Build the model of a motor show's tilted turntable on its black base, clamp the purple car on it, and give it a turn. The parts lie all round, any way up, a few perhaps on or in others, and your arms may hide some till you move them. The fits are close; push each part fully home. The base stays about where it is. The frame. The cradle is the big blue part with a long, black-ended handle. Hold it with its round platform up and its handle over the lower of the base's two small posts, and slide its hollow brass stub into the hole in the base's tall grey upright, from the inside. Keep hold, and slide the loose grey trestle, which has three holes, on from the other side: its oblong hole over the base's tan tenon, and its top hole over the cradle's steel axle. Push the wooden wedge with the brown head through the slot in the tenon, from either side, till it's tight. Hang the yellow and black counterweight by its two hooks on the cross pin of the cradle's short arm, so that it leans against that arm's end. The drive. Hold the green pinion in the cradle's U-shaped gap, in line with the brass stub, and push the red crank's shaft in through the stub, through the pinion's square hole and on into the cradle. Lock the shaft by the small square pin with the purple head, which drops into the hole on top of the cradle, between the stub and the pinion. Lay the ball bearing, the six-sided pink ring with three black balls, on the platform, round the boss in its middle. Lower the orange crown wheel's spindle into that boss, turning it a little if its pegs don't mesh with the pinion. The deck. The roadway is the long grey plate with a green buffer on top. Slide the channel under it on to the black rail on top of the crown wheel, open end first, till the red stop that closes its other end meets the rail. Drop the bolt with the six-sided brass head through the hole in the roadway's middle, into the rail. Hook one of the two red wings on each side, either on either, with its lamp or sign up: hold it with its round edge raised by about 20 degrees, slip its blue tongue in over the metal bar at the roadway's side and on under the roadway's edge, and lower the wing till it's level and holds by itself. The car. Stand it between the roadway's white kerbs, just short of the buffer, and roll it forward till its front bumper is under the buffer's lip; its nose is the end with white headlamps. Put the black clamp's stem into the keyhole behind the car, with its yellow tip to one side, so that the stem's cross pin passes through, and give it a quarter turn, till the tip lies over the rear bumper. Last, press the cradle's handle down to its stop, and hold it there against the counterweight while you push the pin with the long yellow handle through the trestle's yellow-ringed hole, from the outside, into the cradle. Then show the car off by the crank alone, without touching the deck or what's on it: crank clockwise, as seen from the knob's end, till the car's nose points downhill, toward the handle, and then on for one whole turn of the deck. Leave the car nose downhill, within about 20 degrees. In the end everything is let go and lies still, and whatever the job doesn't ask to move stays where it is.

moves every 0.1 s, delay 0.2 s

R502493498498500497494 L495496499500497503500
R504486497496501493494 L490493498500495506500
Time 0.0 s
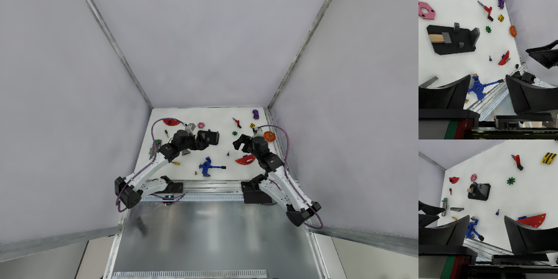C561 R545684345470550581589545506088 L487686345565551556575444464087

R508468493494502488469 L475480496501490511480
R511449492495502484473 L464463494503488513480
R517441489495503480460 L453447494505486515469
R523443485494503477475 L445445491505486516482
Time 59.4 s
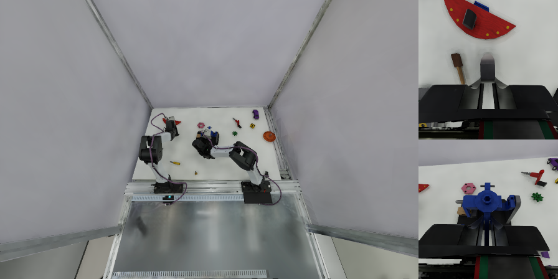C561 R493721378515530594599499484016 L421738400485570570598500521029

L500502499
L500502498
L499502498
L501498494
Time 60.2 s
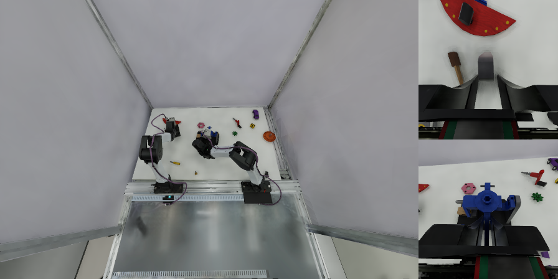C561 R493721378515530594599499484016 L421740398486571569598500519044

L503463479497505502500
L502467483494510503500
L500475485491514505500
L498480491489516505507
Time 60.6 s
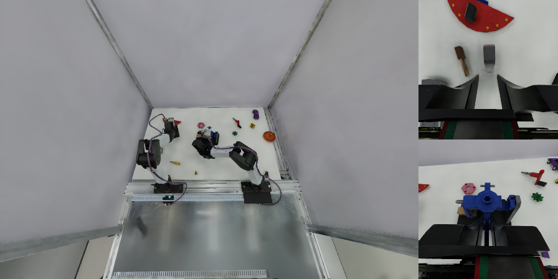C561 R493721378515530594599499484016 L421733393487572569599502517044

L497478497490517505507
L494477501492518504509
L494480500492518504505
L495485499490519504507
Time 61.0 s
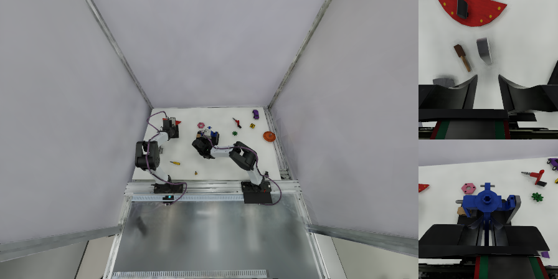C561 R493721378515530594599499484016 L421730390493578562600507502051

L497488499490520503500
L497490499490521502506
L497492498490521502500
L496491498490520501506
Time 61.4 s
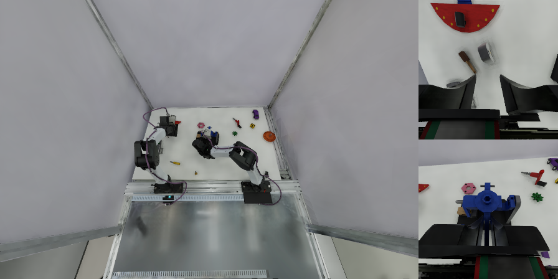C561 R493721378515530594599499484016 L419727391501582557598510484058

L497491499491520501500
L498491499492520500506
L498491498492520499500
L498491498493520498506
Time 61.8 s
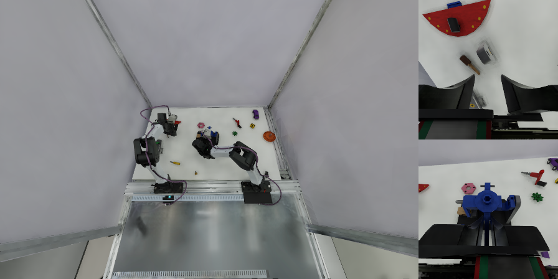C561 R493721378515530594599499484016 L417726392508586550593511466065

L498490499493520497500
L498491498494520496506
L499491499494520496500
L499491498494523495507
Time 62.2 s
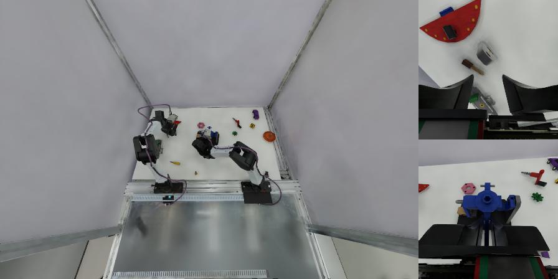C561 R493721378515530594599499484016 L415726393516589543586508449071

L499491499495525493505
L499491499496527491508
L499492498496528490505
L501492498497529488507
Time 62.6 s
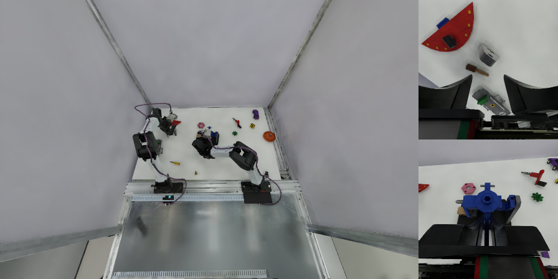C561 R493721378515530594599499484016 L413725396526590535574505433078

L504492498499529487500
L506493496500528485500
L507493495501527484500
L509494497503526482500
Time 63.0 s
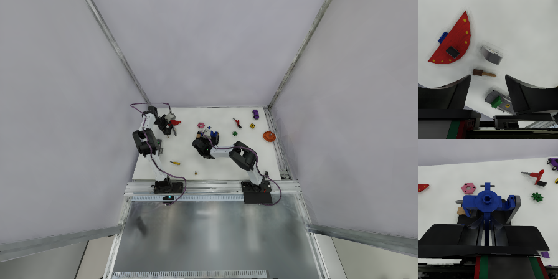C561 R493721378515530594599499484016 L409726399540588527555500417085

L511495498505526480500
L515496495504520482500
L518495493502515485500
L520493491501510488500
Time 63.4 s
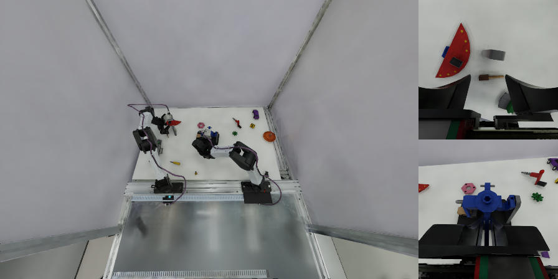C561 R493721378515530594599499484016 L408728403555581520534501406085

L518490495501507489500
L516491497501505490500
L516494497500504490500
L514494496499503491500
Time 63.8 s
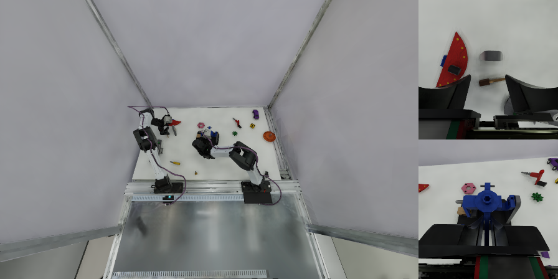C561 R493721378515530594599499484016 L410730403563576517523503403085

L513492496499502492500
L511490495498501493500
L511488495498500493500
L510489495497500494500
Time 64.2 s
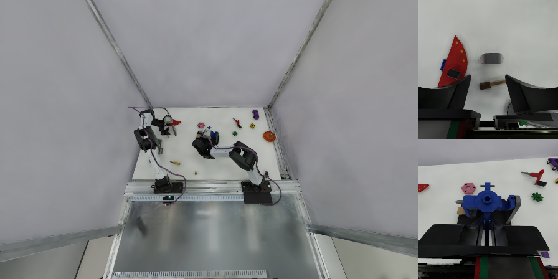C561 R493721378515530594599499484016 L411732403565574517521504402085

L510489495497500494500
L509490495497500495500
L507492494497500496500
L506496494497500497500
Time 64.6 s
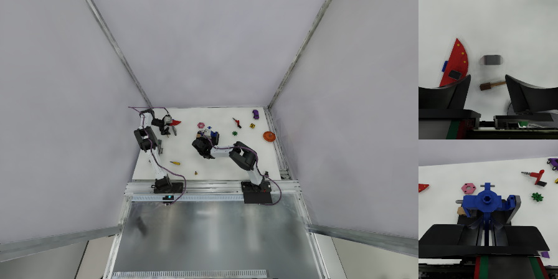C561 R493721378515530594599499484016 L412730404567573517521504402085

L503498496
L501499498
hold
hold
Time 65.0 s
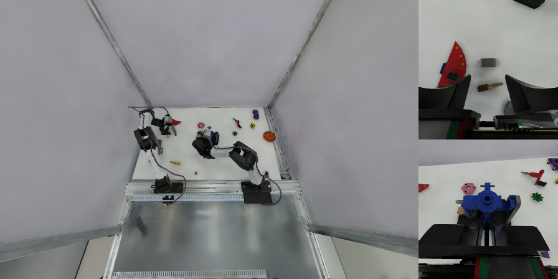C561 R493721378515530594599499484016 L413729402569571515521500402085

hold
L504505502
L509510503
L512513504
L514517503
L509513502
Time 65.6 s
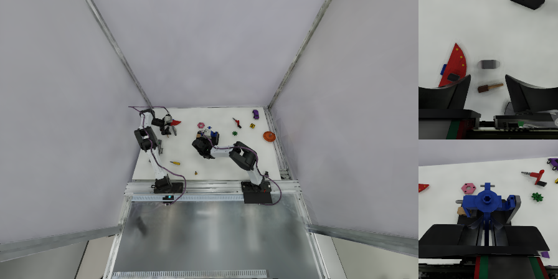C561 R493721378515530594599499484016 L415730402569571515520501402085

L506511503
L504508503500497501500
L503508501500497500500
L505508500
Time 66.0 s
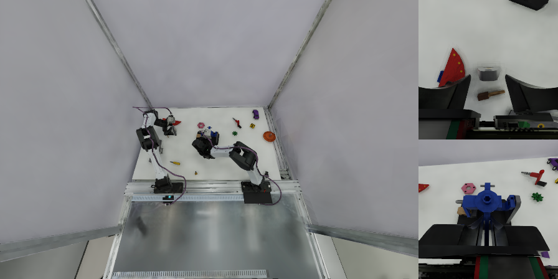C561 R493721378515530594599499484016 L418733403569571514519501402085

L505507501
L505505502
L505504502
L504504501
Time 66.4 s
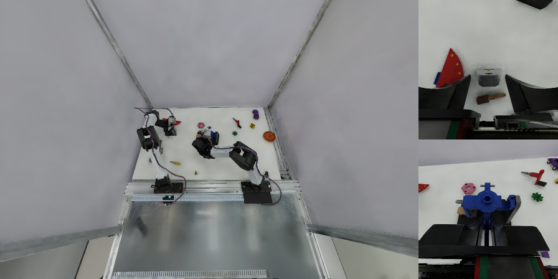C561 R493721378515530594599499484016 L420735404569571514520500402085

L504504500
L503504499
L503503499
L502501499
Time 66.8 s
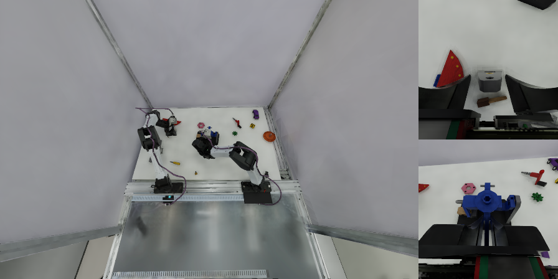C561 R493721378515530594599499484016 L421737404569571514520501402085

L501500499500498500494
L501500499500498500494
L501500499500498500495
L501498499
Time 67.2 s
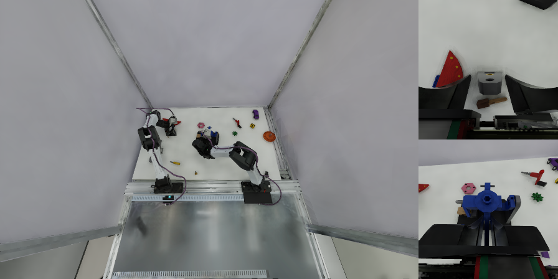C561 R493721378515530594599499484016 L421737404569571514520501402083

L500495501
L499492503
L499491503502500501460
L499492502502500501460
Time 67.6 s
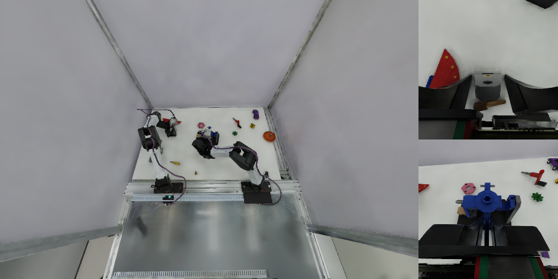C561 R493721378515530594599499484016 L422739403569571514521499402080

L499494502501500501460
L500496501501500501460
L499498501501500500460
hold
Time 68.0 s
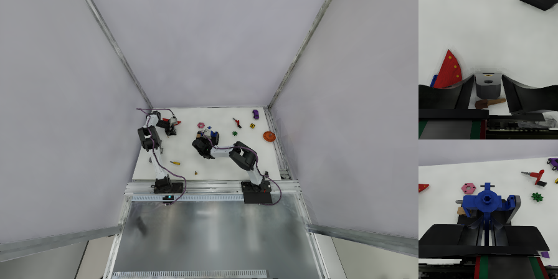C561 R493721378515530594599499484016 L421738404569571515522500402068

hold
hold
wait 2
L500500500500500500519
L500500500500500500519
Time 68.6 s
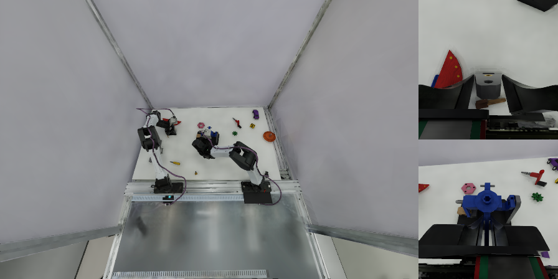C561 R493721378515530594599499484016 L422737404569571516522500402068

L499500500500500500518
hold
hold
hold
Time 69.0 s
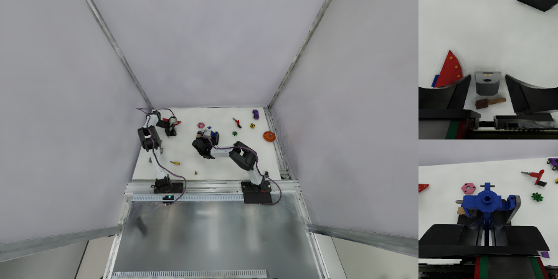C561 R493721378515530594599499484016 L422737404569571516522501402086

hold
L497497499
L494494498
L490489497
L488485496
L482482496
L478482495
L484487495
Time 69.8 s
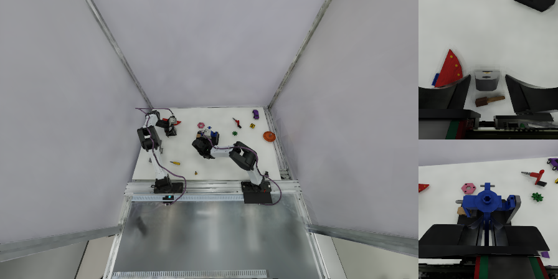C561 R493721378515530594599499484016 L420735403569571515522500402086

L491492495
L498498495
L500499497
hold
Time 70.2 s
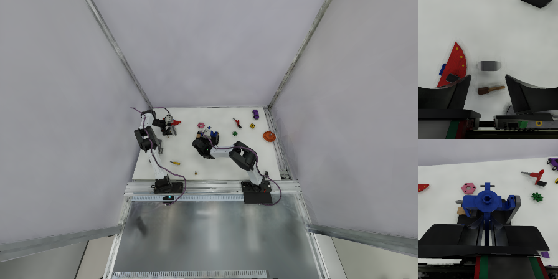C561 R493721378515530594599499484016 L415732403569571517523502403086

hold
hold
L500503498
L500505498
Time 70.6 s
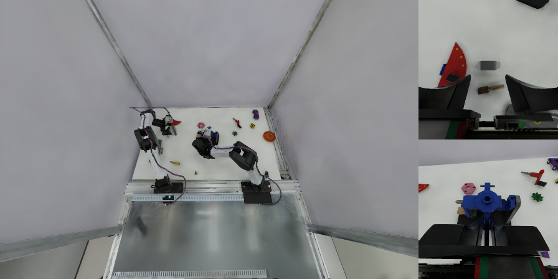C561 R493721378515530594599499485016 L415730403569571517522502402086

L500505499
L500505499
L500505499
L500505500
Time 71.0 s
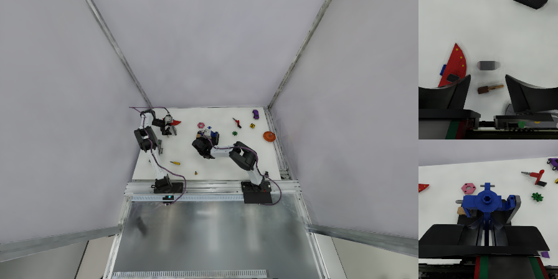C561 R493721378515530594599499485016 L415730403569571516521502402086

L504508502
L508511505
L511516507
L514520509
L512519508
L511519505
L509518503498498500500
L507517501497498500500
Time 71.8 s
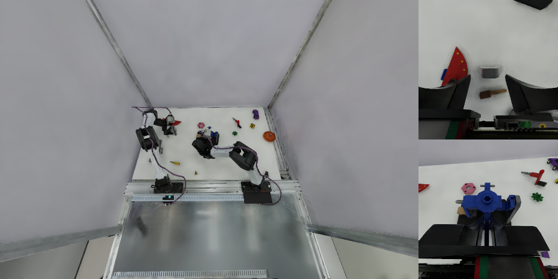C561 R493721378515530594599499485016 L418732405569571516520503402086

L509517500497498500500
L510517500497499500500
L510518499497499500500
L509517499497499500500
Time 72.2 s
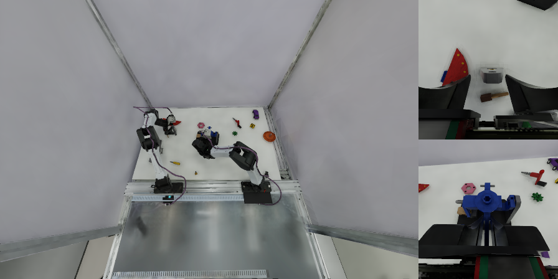C561 R493721378515530594599499485016 L419734406568571517521503402086

L508517498497499500500
L507516498497498500500
L507516498497498500500
L506515498497499500500
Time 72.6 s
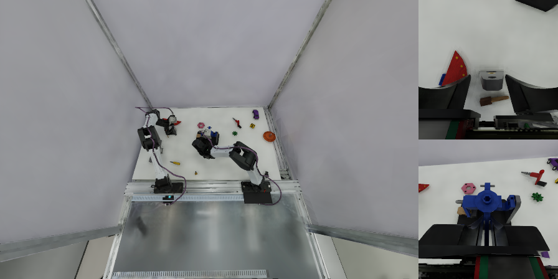C561 R493721378515530594599499485016 L421735406569571517521503402086

L505512498
L504511498
L504511498
L504511498
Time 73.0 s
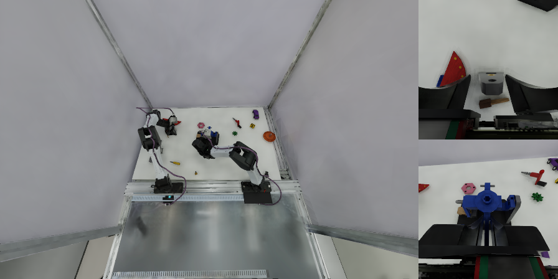C561 R493721378515530594599499485016 L421736406569571517521503402086

L503511498
L503511497
L502510497497499500460
L501507498498499500460
L499502500499499500460
L499501500500500500460
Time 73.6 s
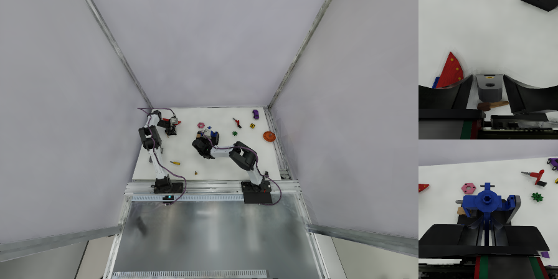C561 R493721378515530594599499485016 L422739406569571516521501402072

L499501500500500500460
L499502500500500500460
hold
hold
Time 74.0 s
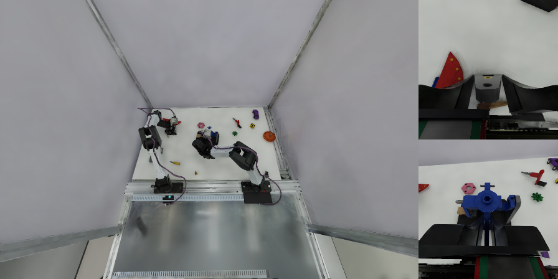C561 R493721378515530594599499485016 L422739406569571516522501402068

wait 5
L500492499
L500483500
L505471498500503500490
L510459496501505500490
L524458492501509500490
L537461488502512501490
L543465485503513501490
L546466485505514501490
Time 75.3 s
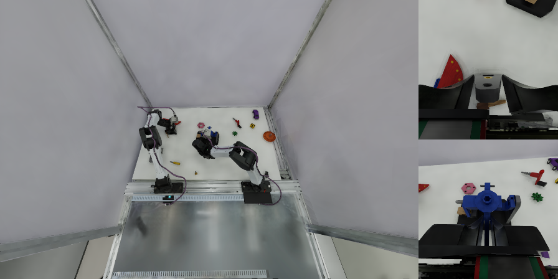C561 R493721378515530594599499485016 L425736404570571511519497402068

L543466483506513501490
L538465486507511501490
L538468488508511501490
L540471490509511500490
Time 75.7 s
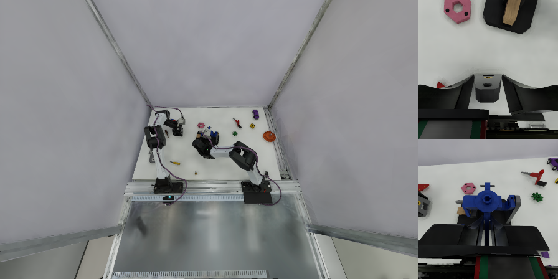C561 R493721378515530594599499485016 L441736397571570498505492400068

L539474492509511500490
L536477493509510500490
L531477497509508500490
L526477498509507500490
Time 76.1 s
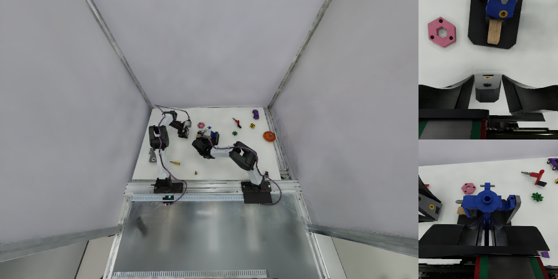C561 R493721378515530594599499485016 L452736393571570491495492400068

L521475501509506499490
L514474503509504499490
L511476502508503499490
L510478502507502500490
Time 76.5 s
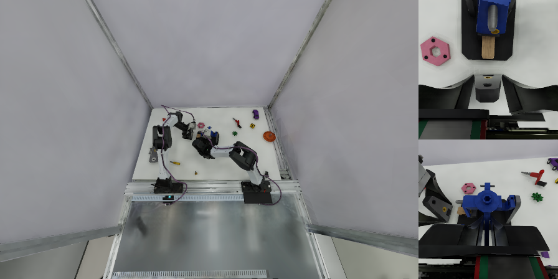C561 R493721378515530594599499485016 L460738391570570487487494401068

L510480502506502500490
L512481502506503500490
L511482501505502500490
L510484501505501500490
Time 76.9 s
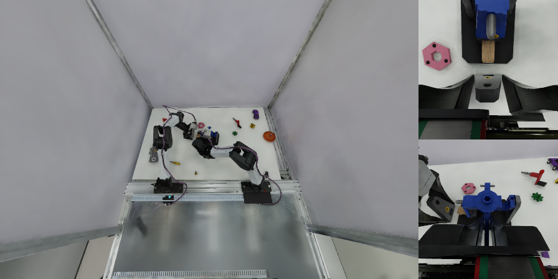C561 R493721378515530594599499485016 L462738391570570487486496401068

L509485501505500500490
L507485501504500500490
L507485501504501500490
L506484500503501500490
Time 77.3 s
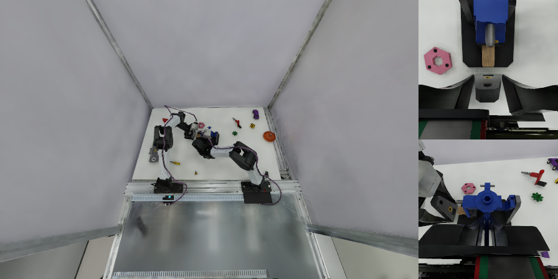C561 R493721378515530594599499485016 L464738391570571488485498401068

L504484500
L502484500
L502484501
L502485501
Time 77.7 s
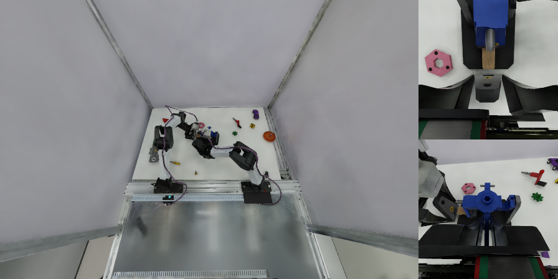C561 R493721378515530594599499485016 L466738391570571488484498401068

L502485501
L501485501
L500486501
L499490501
L499496501
L499501501
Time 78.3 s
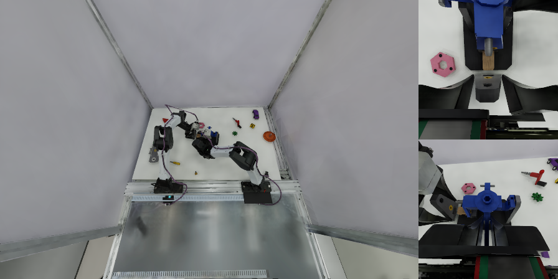C561 R493721378515530594599499485016 L466735391570571489484500401068

L499503501
L499503501
L499503502
L499503502
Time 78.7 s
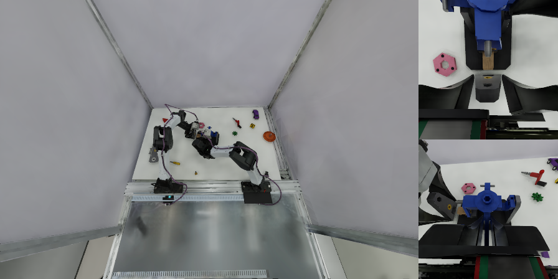C561 R493721378515530594599499485016 L466734390570571489484500401068

L499503502
L499503502
L500502501
L500503501
L500503501
R499500500 L502504501
L505505500501500499490
L507506500
L508507500
L508507498
L507507496
L506507494
L504507494
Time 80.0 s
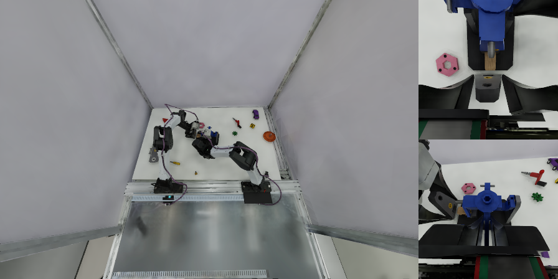C561 R493721378515530594599499485016 L467734392570571490484502401068

L504507494
L504505494
L503503497
L502501498
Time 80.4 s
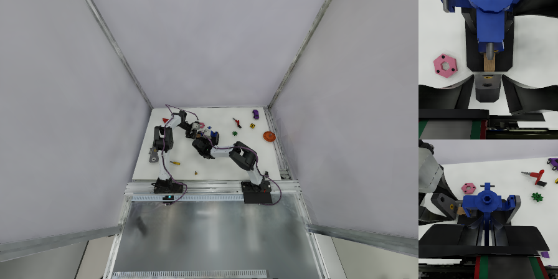C561 R493721378515530594599499485016 L468735391570571490484501401068

hold
hold
L500498500
L500498501
